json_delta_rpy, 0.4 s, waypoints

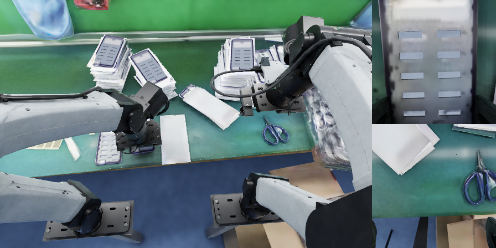R 209 -242 164, 29 1 -96, 5 -100 0, 98. L 208 90 29, 28 5 -96, 11 -99 -1, 75. Camera -91 -5 562, 55 -8 -83, -8 -100 4

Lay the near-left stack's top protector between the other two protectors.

{"right": {"position": {"x": -0.1, "y": 0.1, "z": -0.1}, "rotation": {"roll": 0.1, "pitch": 0.1, "yaw": 0.0}}, "left": {"position": {"x": -16.7, "y": -0.8, "z": -2.5}, "rotation": {"roll": -0.9, "pitch": -1.6, "yaw": -4.0}, "grip": 0.70}}
